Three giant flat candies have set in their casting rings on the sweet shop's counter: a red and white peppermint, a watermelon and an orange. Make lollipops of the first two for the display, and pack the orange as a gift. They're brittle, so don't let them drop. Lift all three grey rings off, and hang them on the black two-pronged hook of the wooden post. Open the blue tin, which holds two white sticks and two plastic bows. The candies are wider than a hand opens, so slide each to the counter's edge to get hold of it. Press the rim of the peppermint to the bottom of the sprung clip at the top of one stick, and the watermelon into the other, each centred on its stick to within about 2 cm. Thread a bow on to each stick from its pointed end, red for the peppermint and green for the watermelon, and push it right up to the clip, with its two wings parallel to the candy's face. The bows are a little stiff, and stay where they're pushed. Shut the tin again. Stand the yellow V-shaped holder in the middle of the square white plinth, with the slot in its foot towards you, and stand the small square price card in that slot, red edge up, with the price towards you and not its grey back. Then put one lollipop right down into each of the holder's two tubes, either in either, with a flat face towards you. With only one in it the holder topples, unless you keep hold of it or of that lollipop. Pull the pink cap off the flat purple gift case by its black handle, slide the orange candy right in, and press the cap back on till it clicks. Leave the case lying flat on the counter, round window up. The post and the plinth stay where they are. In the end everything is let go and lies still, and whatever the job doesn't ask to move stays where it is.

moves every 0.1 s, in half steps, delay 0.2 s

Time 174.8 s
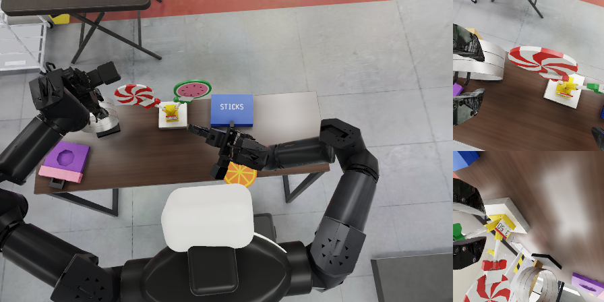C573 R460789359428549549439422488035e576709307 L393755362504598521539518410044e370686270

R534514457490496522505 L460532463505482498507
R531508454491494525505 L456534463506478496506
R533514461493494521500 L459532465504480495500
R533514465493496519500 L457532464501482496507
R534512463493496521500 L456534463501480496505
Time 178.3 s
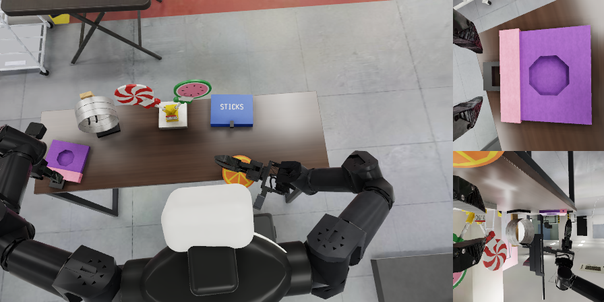C573 R481793330405500530500400500039e590723290 L333804311498599486598499480066e367703260

hold
L497498501
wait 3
L502506501
L503514499
L508520496
L506522496
L505518498501498498500
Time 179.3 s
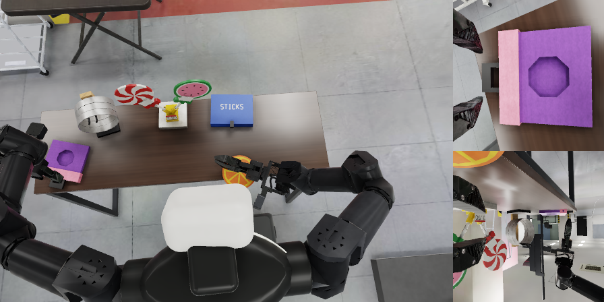C573 R481793330405500530500400500039e590723290 L333806311497599486598501480066e367704261

L504518495
L503518497
L503518497
L503516497
L501516496
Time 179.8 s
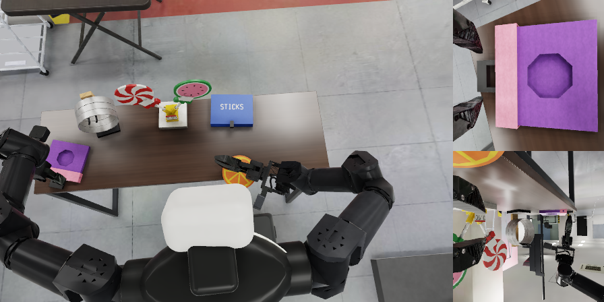C573 R482793330405500530500400500039e590723290 L333810311497599486598500480066e368706261

L501516496
L503516497
L503512497
L503506499500498500460
L503502499500498500460
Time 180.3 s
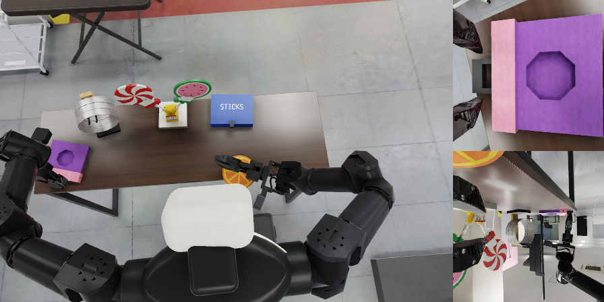C573 R482793330405500530500400500039e590723290 L333813310497599486598500480066e369707262

L503502499501498498460
L503502499499500497460
L503502499499500497460
L503502499500500500460
hold
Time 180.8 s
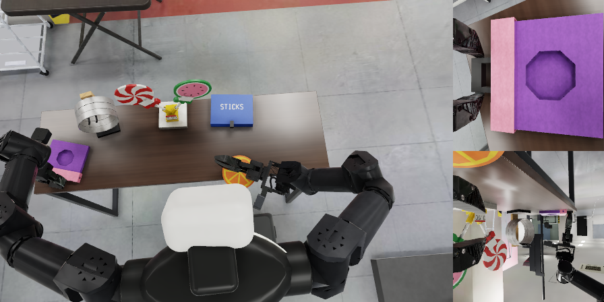C573 R482793330405500530500400500039e590723290 L333813310498599486598500481052e369707262

L503502499
hold
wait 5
L512478489500506500490
L520454479501512498490
L534454480503520499490
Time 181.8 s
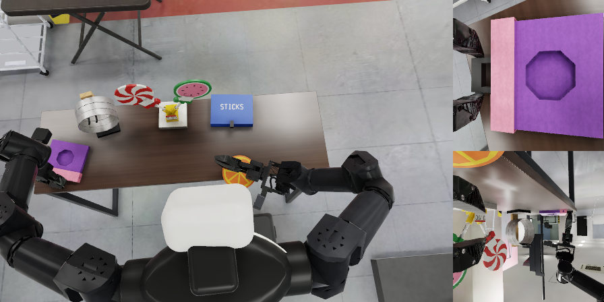C573 R482793330405500530500400500039e590723290 L333813310497599486598500481052e369707262

L552466484503526499490
L562478487503526499490
L560482493502524501490
L562482498503526499490
L564486503503526499490
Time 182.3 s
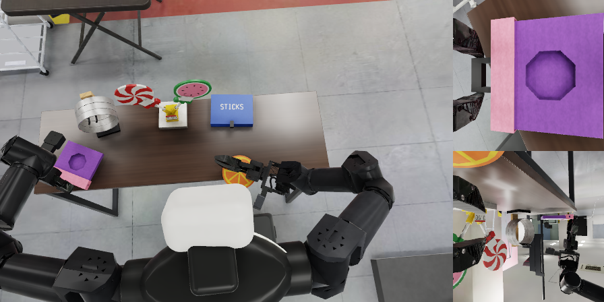C573 R482793330405500530500400500039e590723290 L346805305497599488593498462052e362700250

L558486503502524501490
L565488508503526499490
L559486512504524501490
L556488515504524501490
L562488522504528501490
